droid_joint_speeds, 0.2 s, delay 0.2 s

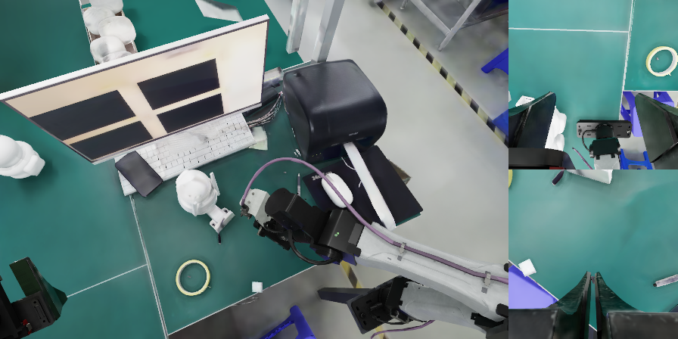R joints 38 84 59 -28 -4 -2, 271 -80 117, 42 43 -80, 67 -74 -4, 5. L joints 11 86 108 -85 5 9, 282 354 303, 46 0 -89, 0 -100 0, 87. Camera 172 9 806, 36 -16 -92, -39 -92 1

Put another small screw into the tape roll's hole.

[0.45, 0.84, 1.04, -0.31, 0.13, 0.35, 1.00, 0.00, 0.00, 0.00, 0.00, 0.00, 0.00, 0.00]
